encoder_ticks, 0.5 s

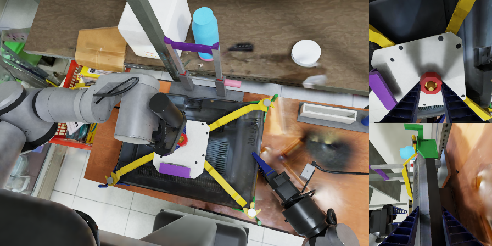R joints 7 -20 -10 -57 -129 76 -133, 282 -215 81, 75 66 -8, -6 -6 -100, 40. L joints -68 31 -63 -107 66 92 -73, 286 -1 166, 0 -2 -100, 97 -23 1, 38. Camera 179 -173 854, 22 23 -95, 18 -96 -20
2125,1824,1939,1398,585,2909,533,40,1269,2404,1328,834,2804,3097,1213,38

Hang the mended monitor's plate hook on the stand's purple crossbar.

2125,1824,1939,1398,585,2909,533,0,1197,2411,1261,873,2867,3048,1850,0
